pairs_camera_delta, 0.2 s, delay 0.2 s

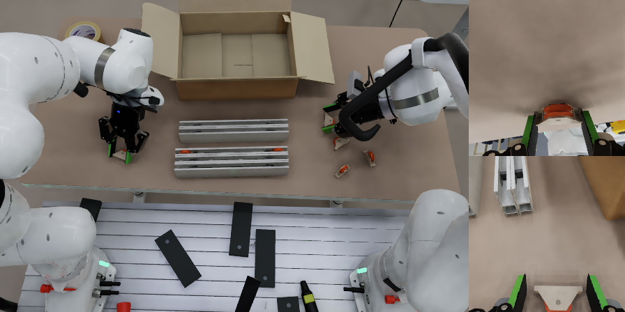R 264 -104 1167, -76 18 63, 14 -89 43, 67. L -313 -1 1117, -24 85 46, 92 36 -17, 50. Camera 1026, 0 -43 -90

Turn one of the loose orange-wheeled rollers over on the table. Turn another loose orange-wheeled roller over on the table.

R: position x=+2 y=+1 z=+5 rotation rx=+0.3 ry=-0.2 rz=-0.1 grip=-45 | L: position x=+1 y=-1 z=-1 rotation rx=+1.8 ry=+2.4 rz=+1.8 grip=-40
